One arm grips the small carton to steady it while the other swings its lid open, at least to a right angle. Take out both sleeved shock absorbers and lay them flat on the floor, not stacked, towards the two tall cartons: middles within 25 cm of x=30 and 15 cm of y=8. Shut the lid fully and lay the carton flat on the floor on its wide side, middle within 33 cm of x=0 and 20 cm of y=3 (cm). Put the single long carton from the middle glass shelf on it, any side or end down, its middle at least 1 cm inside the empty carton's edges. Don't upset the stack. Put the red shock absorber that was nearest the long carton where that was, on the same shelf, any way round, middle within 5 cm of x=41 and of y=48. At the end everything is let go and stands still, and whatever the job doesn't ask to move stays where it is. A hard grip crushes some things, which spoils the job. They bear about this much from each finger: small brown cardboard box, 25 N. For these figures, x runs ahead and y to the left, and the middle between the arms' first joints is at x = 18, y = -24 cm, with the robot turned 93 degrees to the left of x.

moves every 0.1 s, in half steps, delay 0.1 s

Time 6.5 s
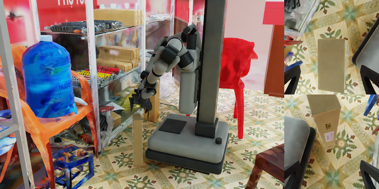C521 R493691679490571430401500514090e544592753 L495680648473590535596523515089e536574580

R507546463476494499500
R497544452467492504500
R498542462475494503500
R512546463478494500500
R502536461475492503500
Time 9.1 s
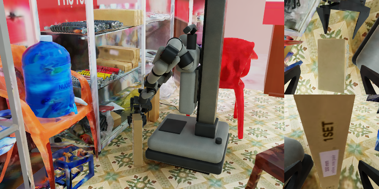C521 R492714662496531405400500504084e543636736 L495680648473590535596523515089e536574580

hold
R500506483
R498510467
R499510458
R495508465
R496510478500502500495
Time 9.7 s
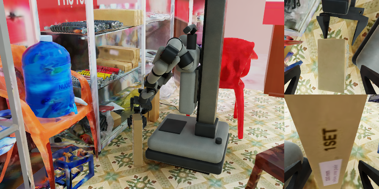C521 R492715656497530405400500503084e543637733 L495680648473590535596523515089e536574580

R495510482500502500495
R498506484500500500494
R498504484
R497504486
R498504490
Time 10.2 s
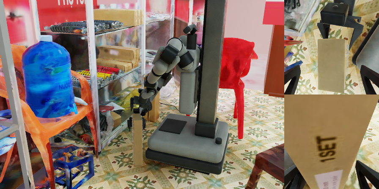C521 R491717652497530405400500503076e542639729 L495680648473590535596523515089e536574580

R501504491
R499504492
R498504490
R497502493500502500495
R499500496500502500495
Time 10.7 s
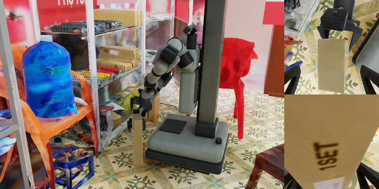C521 R491718650497530405400500503075e542640727 L495680648473590535596523515089e536574580

R498500501500502500494
R498502501502502499494
R498502501502502499494
R496502501502502499494
R498500501500500500494
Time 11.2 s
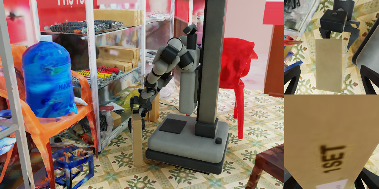C521 R491718650496530405400500504063e542640727 L495680648473590535596523515089e536574580

R500500500500500500494
R502500499500500500494
R500500500500500500495
R500500500500500500495
R500500500500500500507
